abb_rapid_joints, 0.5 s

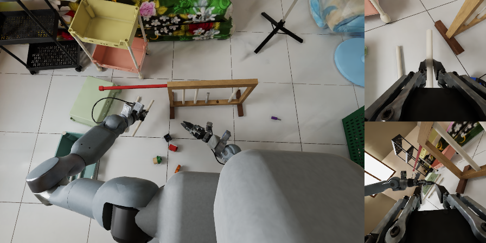R joints -62 70 -19 68 62 11 -40, 356 120 184, 48 87 0, 57 -31 -76, 33. L joints 53 -28 21 -80 -56 13 9, 444 347 91, 52 -30 -80, -43 -90 6, 15. Camera 75 114 1201, 28 1 -96, 6 -100 0
T_ROB_R: MoveAbsJ [-61.9,70.3,-19.1,67.7,62.4,10.7,-40.4], vmax, fine, tool0;
T_ROB_R: g_MoveTo 33.2;
T_ROB_L: MoveAbsJ [53.3,-28.2,20.7,-80.3,-55.6,12.8,9.0], vmax, fine, tool0;
T_ROB_L: g_MoveTo 15.0;

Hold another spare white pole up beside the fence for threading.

T_ROB_R: g_MoveTo 33.6;
T_ROB_L: MoveAbsJ [54.3,-23.9,19.7,-88.8,-50.8,4.4,24.1], vmax, fine, tool0;
T_ROB_L: g_MoveTo 0.0;
